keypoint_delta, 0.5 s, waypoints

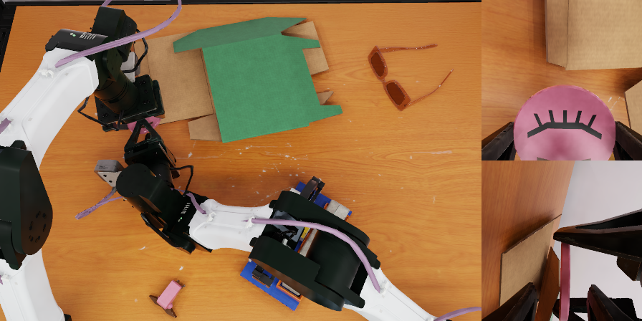R -188 770 393, -25 20 95, -22 -97 14, 39. L -197 771 419, 16 98 10, 96 -18 22, 67. Camera 850, -2 92 40, 100 2 0

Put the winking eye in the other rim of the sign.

R500499500496487502503515498 L500500499495500500505498502
